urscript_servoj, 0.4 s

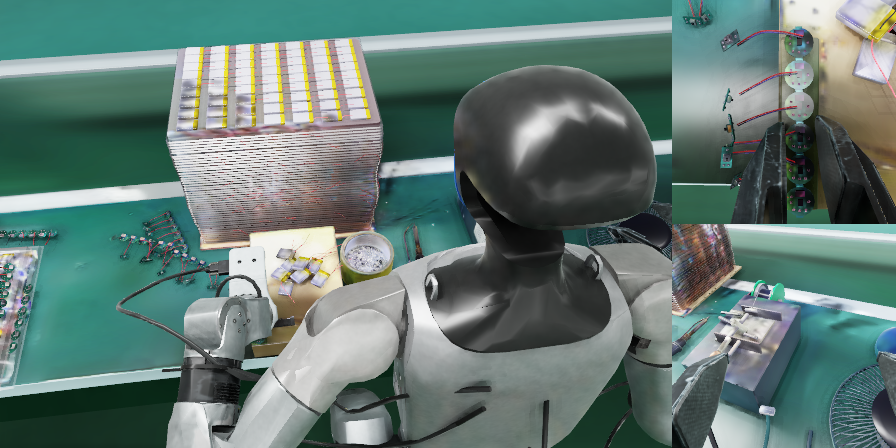R joints 18 -16 -71 -39 21 47 81, 164 -286 181, 89 35 -29, 36 -93 -4, 82. L joints 34 50 41 -47 -91 73 29, 152 256 55, 51 1 -86, 1 -100 0, 14. Camera -217 184 723, 61 -8 -79, -12 -99 0
servoj([0.3120, -0.2759, -1.2359, -0.6853, 0.3602, 0.8274, 1.4218]) # right
rq_move(0) # right
servoj([0.5958, 0.8739, 0.7206, -0.8204, -1.5838, 1.2665, 0.5006]) # left
rq_move(211) # left

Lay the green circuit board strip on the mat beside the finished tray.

servoj([0.6487, 0.9969, 0.9122, -0.7818, -1.7424, 1.3118, 0.5482]) # left
rq_move(232) # left
